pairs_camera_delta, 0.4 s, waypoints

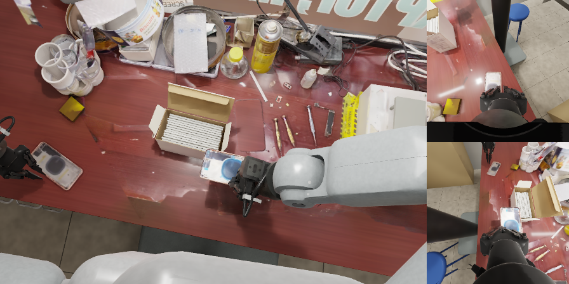R 42 104 933, -37 15 92, 23 -94 24, 2. L -481 95 1049, 29 43 86, -56 80 -21, 13. Camera 1087, 0 -26 -97

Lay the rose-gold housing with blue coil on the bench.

R: position x=+25 y=+34 z=+23 rotation rx=-0.3 ry=+0.2 rz=+0.4 grip=-2 | L: position x=+0 y=+0 z=+0 grip=+1
